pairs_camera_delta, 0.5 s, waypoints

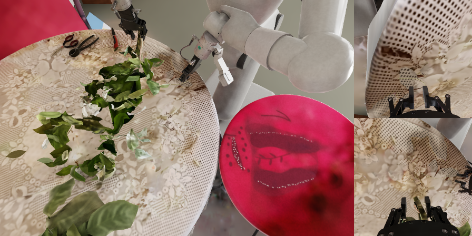R -139 -292 856, 17 39 91, 96 15 -25, 32. L 35 -161 956, -36 47 80, -59 55 -59, 16. Camera 801, -6 -49 -87

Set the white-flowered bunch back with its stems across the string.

R: position x=+23 y=+12 z=+14 rotation rx=-0.8 ry=+0.7 rz=+2.6 grip=-32 | L: position x=+64 y=+25 z=-43 rotation rx=-0.1 ry=+6.7 rz=-5.6 grip=+14
